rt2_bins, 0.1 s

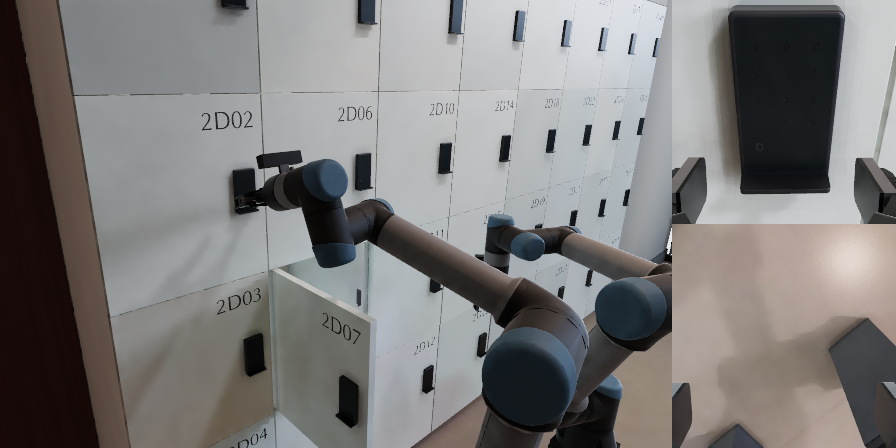R 328 -248 207, -3 4 -100, -67 -74 -1, 85. L 543 458 634, 95 -2 -32, -2 -100 0, 68. Camera -333 959 888, 73 -62 -30, -65 -76 0

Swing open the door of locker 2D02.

0 128 128 128 128 128 128 0 133 128 126 128 128 127 54
